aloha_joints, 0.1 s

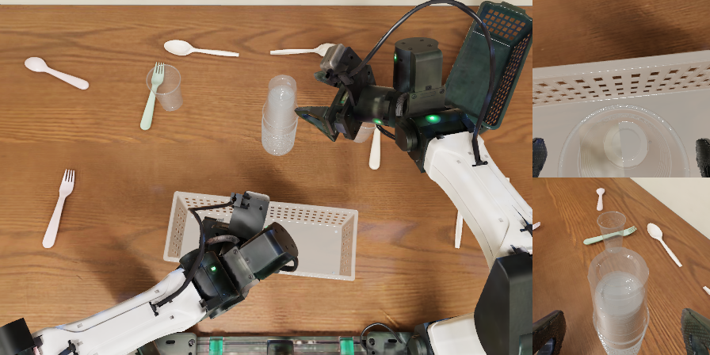R joints 13 93 67 -12 -45 -29, 404 -46 231, 40 81 -44, 89 -45 -1, 71. L joints -59 71 36 -27 -27 -39, 208 62 95, 60 -9 -80, -21 -98 -4, 91. Camera 25 35 904, 33 -1 -94, 0 -100 1
[-1.035, 1.244, 0.623, -0.475, -0.468, -0.678, 0.99, 0.219, 1.626, 1.171, -0.201, -0.793, -0.500, 0.78]

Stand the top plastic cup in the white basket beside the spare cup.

[-1.029, 1.205, 0.699, -0.548, -0.456, -0.655, 1.00, 0.219, 1.626, 1.171, -0.201, -0.793, -0.500, 0.78]
